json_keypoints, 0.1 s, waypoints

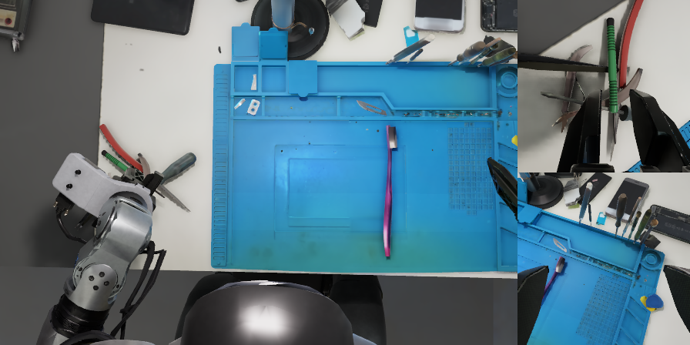R 240 -272 201, 73 34 -60, 40 -92 -4, 82. L 201 209 54, 39 20 -90, 81 -54 23, 21. Camera 154 10 865, 8 3 -100, 4 -100 -3
{"right": {"points": [152.9, -312.4, 272.8, 219.9, -225.2, 203.0, 260.2, -318.6, 199.1]}, "left": {"points": [154.3, 185.0, 162.5, 217.5, 197.7, 59.2, 184.6, 219.5, 49.7]}}

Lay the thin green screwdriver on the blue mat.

{"right": {"points": [152.9, -312.4, 272.9, 219.9, -225.2, 203.0, 260.2, -318.6, 199.2]}, "left": {"points": [166.3, 193.0, 149.3, 223.6, 200.5, 42.1, 190.2, 222.4, 33.6]}}
